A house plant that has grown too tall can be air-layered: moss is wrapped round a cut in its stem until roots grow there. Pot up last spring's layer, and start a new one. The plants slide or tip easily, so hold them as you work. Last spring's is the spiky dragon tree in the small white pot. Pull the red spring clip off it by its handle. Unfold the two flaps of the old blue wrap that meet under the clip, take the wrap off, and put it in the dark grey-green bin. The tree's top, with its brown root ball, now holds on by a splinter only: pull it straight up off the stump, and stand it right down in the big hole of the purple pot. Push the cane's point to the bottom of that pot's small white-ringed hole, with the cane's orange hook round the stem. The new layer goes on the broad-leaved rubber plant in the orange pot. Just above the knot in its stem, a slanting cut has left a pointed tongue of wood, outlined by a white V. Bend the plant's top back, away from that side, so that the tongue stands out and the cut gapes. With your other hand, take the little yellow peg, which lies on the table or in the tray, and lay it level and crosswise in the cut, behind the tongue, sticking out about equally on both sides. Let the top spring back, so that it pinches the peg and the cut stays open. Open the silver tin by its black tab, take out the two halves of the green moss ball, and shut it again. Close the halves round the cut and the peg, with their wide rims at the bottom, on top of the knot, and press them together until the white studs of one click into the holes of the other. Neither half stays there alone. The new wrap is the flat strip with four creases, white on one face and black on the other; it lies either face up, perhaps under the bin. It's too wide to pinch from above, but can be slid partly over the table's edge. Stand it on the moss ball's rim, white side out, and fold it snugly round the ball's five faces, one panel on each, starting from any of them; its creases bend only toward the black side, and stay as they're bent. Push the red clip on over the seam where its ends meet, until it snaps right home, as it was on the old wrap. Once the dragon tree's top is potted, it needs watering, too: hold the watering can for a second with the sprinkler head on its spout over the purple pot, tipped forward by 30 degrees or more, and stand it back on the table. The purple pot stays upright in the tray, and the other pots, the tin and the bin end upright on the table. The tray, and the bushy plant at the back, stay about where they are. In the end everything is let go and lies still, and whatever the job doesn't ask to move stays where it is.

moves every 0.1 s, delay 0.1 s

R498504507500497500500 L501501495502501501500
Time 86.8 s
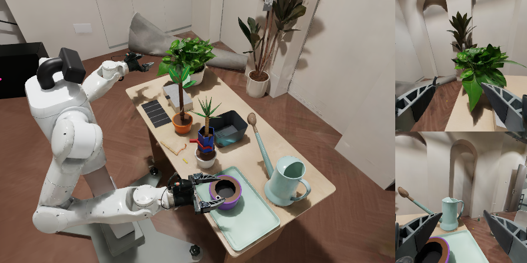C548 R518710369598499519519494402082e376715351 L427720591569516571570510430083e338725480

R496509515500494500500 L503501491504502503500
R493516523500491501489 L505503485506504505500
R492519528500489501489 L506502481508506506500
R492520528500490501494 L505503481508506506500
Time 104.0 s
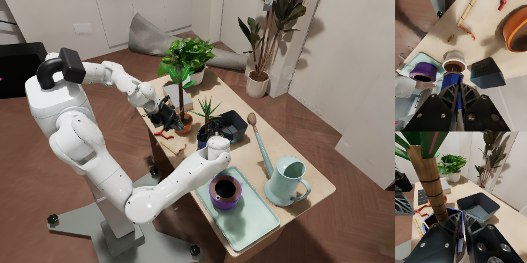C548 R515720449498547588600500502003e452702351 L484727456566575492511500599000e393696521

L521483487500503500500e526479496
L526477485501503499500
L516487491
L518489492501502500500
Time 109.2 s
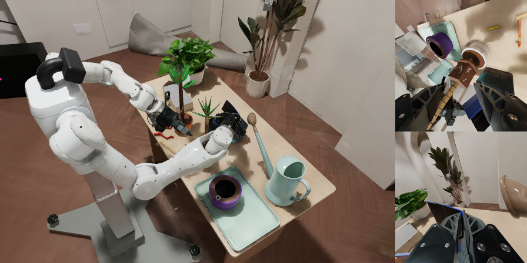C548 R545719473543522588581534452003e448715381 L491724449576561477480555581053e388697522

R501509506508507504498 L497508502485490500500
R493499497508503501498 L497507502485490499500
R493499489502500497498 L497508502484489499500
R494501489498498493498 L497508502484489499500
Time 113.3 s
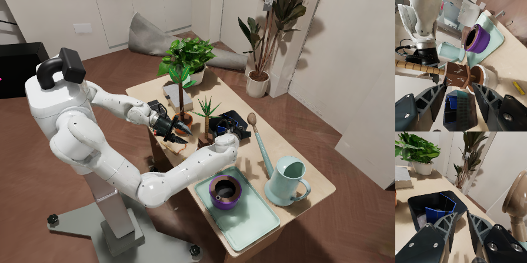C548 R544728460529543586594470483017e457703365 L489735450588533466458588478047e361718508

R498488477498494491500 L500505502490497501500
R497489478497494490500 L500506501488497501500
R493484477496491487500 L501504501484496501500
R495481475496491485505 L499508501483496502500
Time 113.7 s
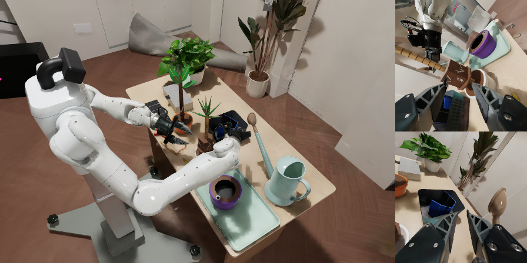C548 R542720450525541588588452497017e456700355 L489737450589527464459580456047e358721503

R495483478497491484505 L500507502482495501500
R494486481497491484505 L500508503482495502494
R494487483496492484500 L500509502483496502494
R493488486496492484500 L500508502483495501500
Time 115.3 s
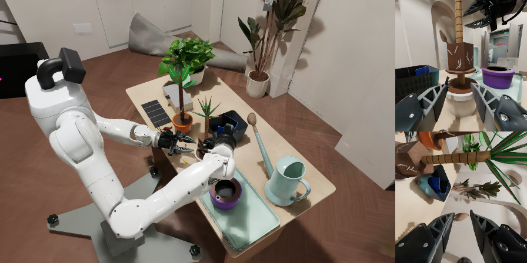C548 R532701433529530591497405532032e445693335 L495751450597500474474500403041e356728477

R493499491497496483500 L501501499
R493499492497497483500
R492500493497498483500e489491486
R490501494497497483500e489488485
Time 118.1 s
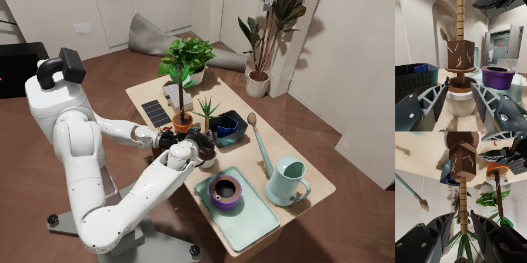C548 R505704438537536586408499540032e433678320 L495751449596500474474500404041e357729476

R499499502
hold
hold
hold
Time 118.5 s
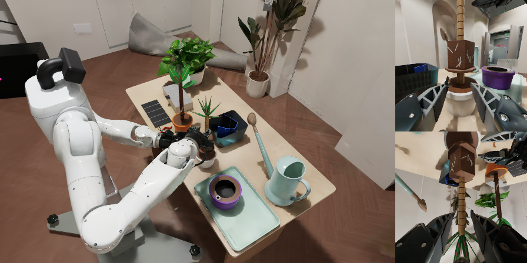C548 R505704439536536586408500539032e434677320 L495751449596500474474500404041e357729476

L503500499500500500491
L506500498500500500491
L513499496499500500495
L517499494
R501501502 L520499493
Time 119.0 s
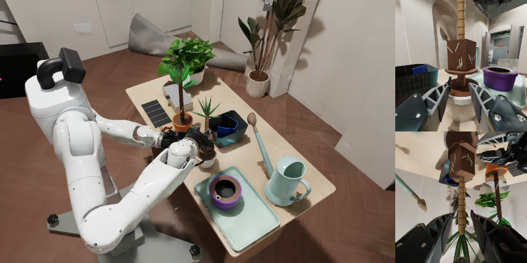C548 R505704439536536586408500539032e435676320 L500750449596499474474500404033e361729476

R502502504 L520501493
R504503507 L519500494
R506504510 L518501494
R507503511 L513501495
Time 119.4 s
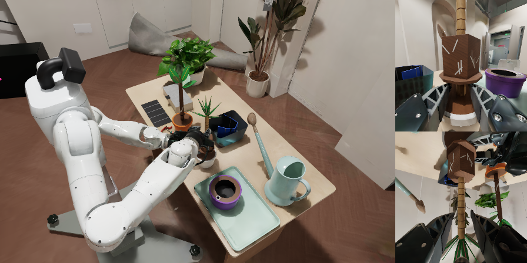C548 R505706442535536586408499539032e437677321 L508751446596500474474500404033e368728474

R507501512 L509500496
R506501511 L504500498500499500477
R505500511 L502500498500499500477
R504500508 L500501499500500500488
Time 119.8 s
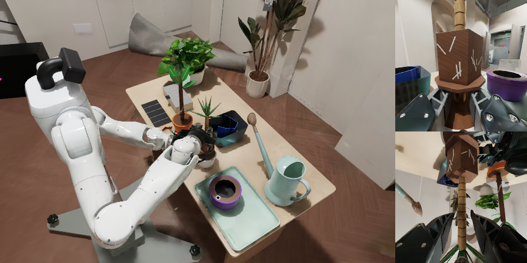C548 R507708446536536586408499539032e440681325 L510750446597500474474500403021e372728473

R503500506 L500501499500500500489
R502501502500501499475 L500501499500500500489
R501500501500501500475 L500501499500500500489
R500500500500500500488
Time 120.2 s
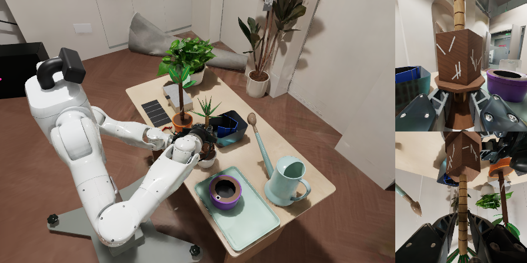C548 R508708447537536586408500539017e441684326 L510750446597499474474500403022e372728473

R499500500500500500492
R499500500500500500492
R499501500500500500491
R499501501
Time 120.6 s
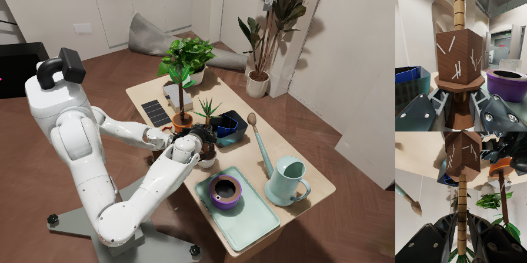C548 R508708447537536586408500539017e441684326 L510750446597499474474500403022e372728473

R499500501
R500498500
R500497500
R500492500
R499486501
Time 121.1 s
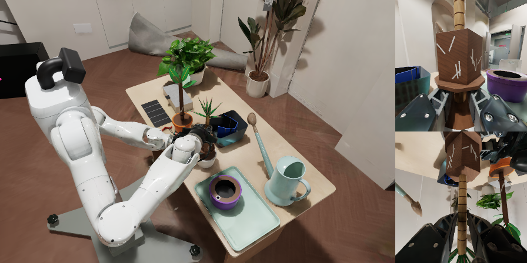C548 R508708447537537586408499540017e441683326 L510750445597499474474500403022e372728473

R500477501
R501467502
R507467498501503498490
R513474493500506498490
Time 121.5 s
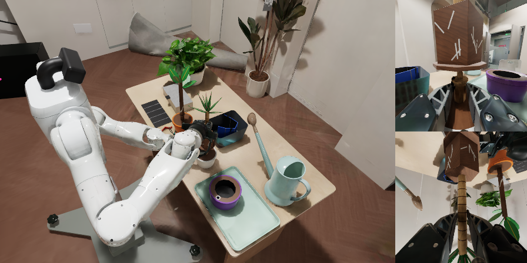C548 R509699446538537585409499541017e441681325 L510750445597499474474500403022e372728473

R520485484500510499490 L500500501500500500516
R526494477500513499490 L500500501500500500516
R519501482500510500490 L500499501500500500511
R514506480500508500490 L497498501
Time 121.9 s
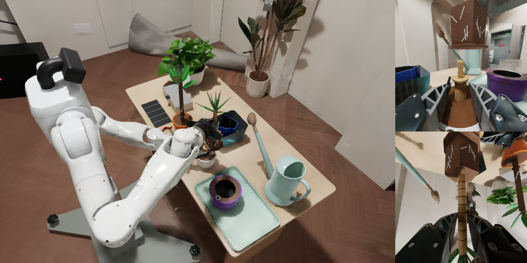C548 R517695439550536578416500554017e440679323 L510751445597500474474500403036e371728473

R516509474500508500490 L493498502
R517513471499508501490 L492499502
R515515469500507500490 L488499503
R513515467500505500490 L483498504
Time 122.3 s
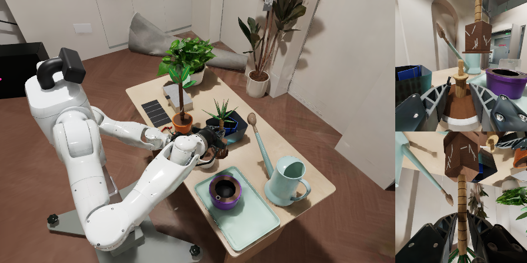C548 R523697430557536574421501561017e436679321 L507751446597500474474500403036e369728474

R511518466500504501490e481506494 L481499505
R508511479 L489498503
R505511478 L489499503500501501500
R505510471 L484499505
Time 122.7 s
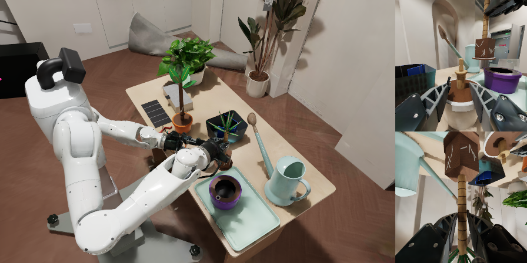C548 R526703419560536572423501564017e429682319 L500751448596501473473500404036e362729475

R509515463 L480500507501501502500
R505510477 L488499503
R504509477 L489499504502502503500
R503511471 L485502506504504507500
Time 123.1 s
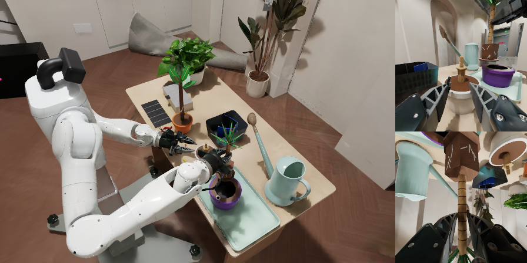C548 R527707409560536572423500564017e423684318 L494752450596506472471501404036e355728479

R505514467 L484502509504504507500
R503511474 L482500510505505508500
R502508479500502500490 L478504511507507512500
R502505488 L478503513508507513500
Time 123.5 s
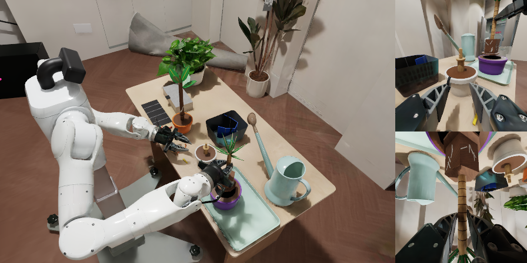C548 R528711398561536571424500565017e419685318 L486755454591523465463504407036e350726486

R501502495 L478502513508507512500
L478502512508507512496
L478503513508507513500
L478502512508508513500
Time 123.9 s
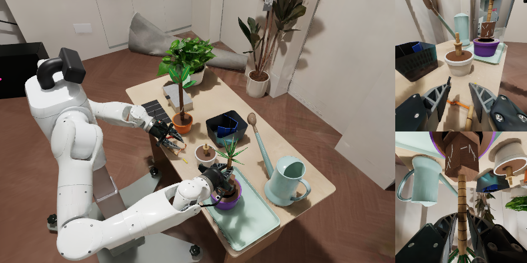C548 R528712397561536570424500566017e418685318 L476759459580546460453505412033e346722496

L479502513508508512500
L479503513508507512500e502491519
L478504512508507513500e504490519
L480503512507507512500
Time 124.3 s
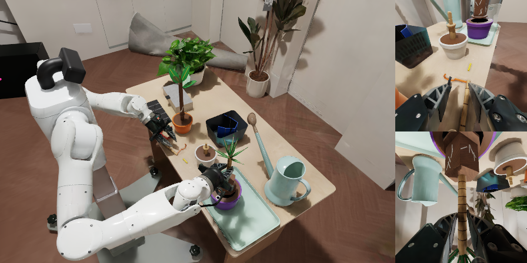C548 R528712397561536570424500566017e418685318 L466762465563565459443504418033e347718505

L483503511507507511500
L487503507505505508500
L490501505504504506500
L489502505504504506500
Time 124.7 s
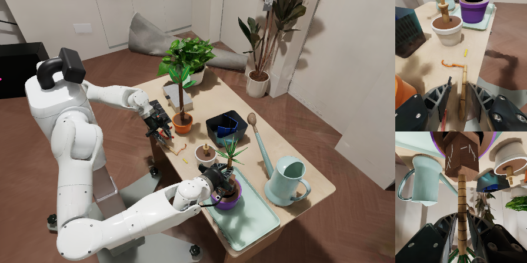C548 R528712397561536570425500566017e418685318 L459764469551576460436502423033e349714512

L492500505503503504500
L493501503502502504500
L494501502502502504500
L497500501502502502500
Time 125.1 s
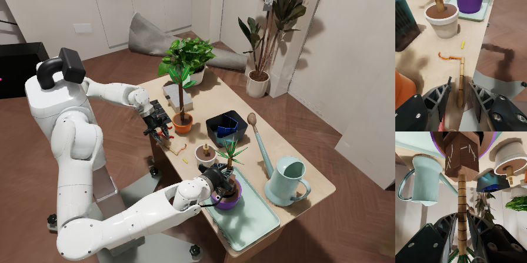C548 R529712397561536570425500566017e418685318 L456764470544581461434500425033e351712515

L496501502502502502500
L494501502502502503500
L495501503502502503500
L498500501
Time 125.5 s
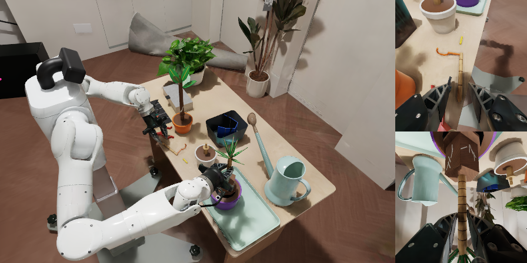C548 R529712397561536570425500566017e418685318 L454765471540584462432500427033e352711517

hold
hold
hold
R500502499501500501490 L501502499500500500490
R500504498 L503505499500500500490
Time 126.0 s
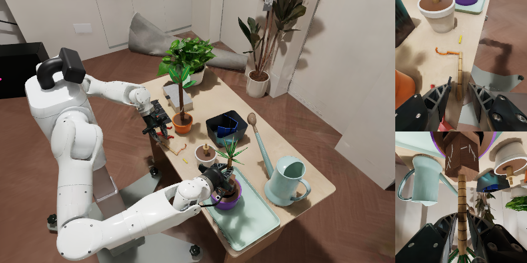C548 R529712397561536571424500566017e418685318 L454765472539584463432500427028e353711517

R500505498501500502490 L505508497500501499495
R500505499 L507510495
R500505500 L507511494
R500503501 L506510494
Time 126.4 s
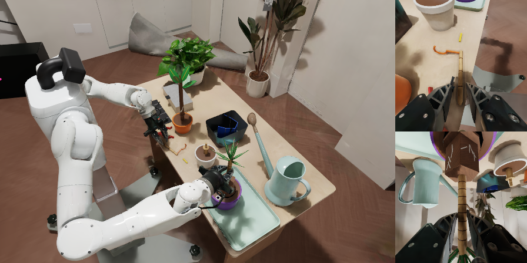C548 R529714396561536571425498566017e418686318 L456769470539584462431500428023e354712516

R500505501 L506509495
R500506501 L506509495
R500509501 L504507496
R500510501 L503504497
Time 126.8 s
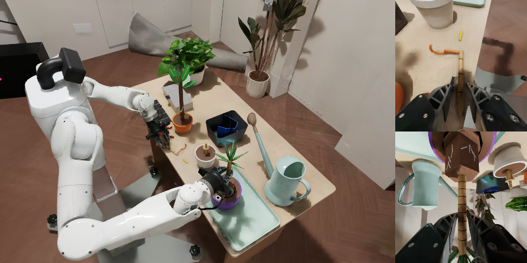C548 R528717396560536571424498565017e418686318 L458773469539584462431500428023e356714514

R500514500 L502502498500500500477
R501516500 L502500498500500500477
R501518500 L501500499500500500491
R501517501 L501500499500500500491
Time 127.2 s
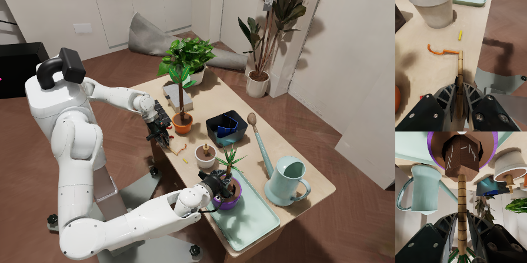C548 R528723396560536571424498565017e419686318 L458773468539584462431500428010e357714514

R500515501 L500496499500500500491
R500512501 L500492499
R501508500 L501483499499500499491
R501505500 L502477500499499498491
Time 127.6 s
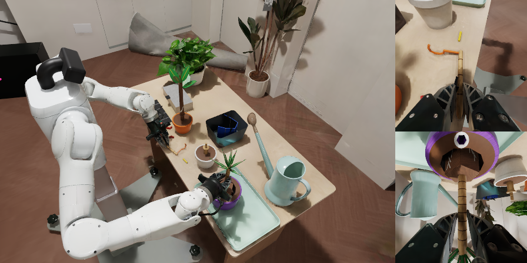C548 R528728396560536571424498565017e419687319 L458771468539584462431500428010e356714514

L505478500496499494491
L507481498494498491491
R500501500500500500514 L508488500492496488491
R500501500500500500510 L511490498490496485491
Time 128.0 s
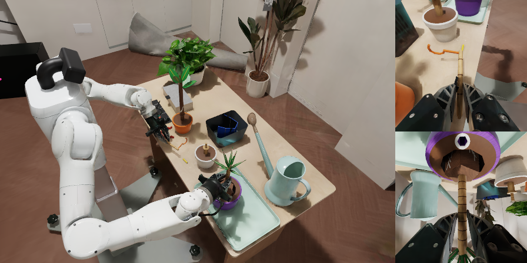C548 R528728396561536571424498565020e420687319 L461762467551575457433502426010e351714513

R500501500500500501516 L510493500490495486491
R500501500500500500510 L510492500490495486491
R493500491500500500505 L510492499490495486491
R485500482 L510492500489494486491
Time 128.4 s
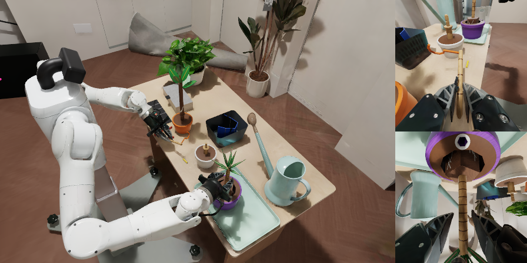C548 R528728395561536571424498565036e418687319 L466759467568555451439505421010e344716507

R480502477 L511491500489494486491
R479504477 L510492500490495487491
R487503486505503506500 L511491499490495486491
R494502495509506512500 L511491500489494486491
